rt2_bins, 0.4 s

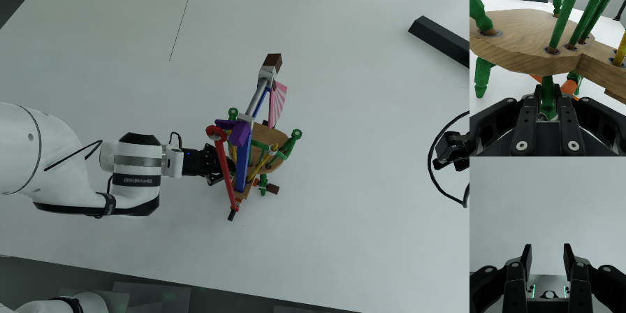R 407 -383 310, 0 0 -100, 5 -100 0, 39. L 449 47 77, 23 -90 -38, -93 -32 18, 21. Camera 140 8 756, 45 5 -89, 14 -99 1

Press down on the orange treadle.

0 128 128 128 128 128 128 140 128 128 128 129 128 129 255
